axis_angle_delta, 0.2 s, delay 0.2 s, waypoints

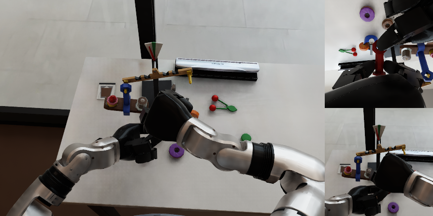R 303 -11 158, 58 -11 -81, 22 98 3, 14, tips -12 68 123, -12 91 122, -48 37 56. L 275 -3 123, 10 -92 37, 75 -17 -63, 10, tips 19 77 119, 23 94 124, 51 42 48. Camera 0 -6 709, 50 1 -86, 1 -100 -1

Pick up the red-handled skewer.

right position: 0.0 0.0 -0.1; rotation: 0.42 -0.59 0.69 0.1; gripper: 0.0
left position: 0.0 0.0 0.0; rotation: 0.59 -0.64 0.49 0.4; gripper: 0.0; middle: 0.0 0.0 0.0
